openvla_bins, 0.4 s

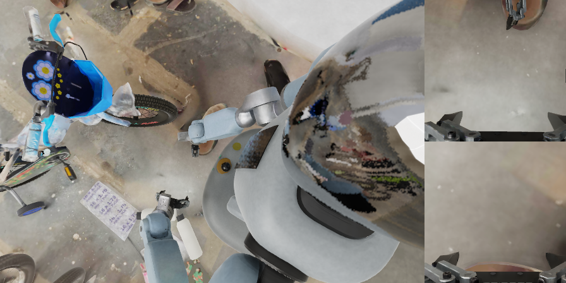R -105 21 1321, -17 21 96, -10 -97 20, 104. L -165 237 1115, 10 -18 98, 97 24 -5, 103. Camera 1313, 0 -18 -98

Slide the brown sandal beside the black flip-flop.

140 124 132 130 132 117 255 128 128 128 128 128 128 255
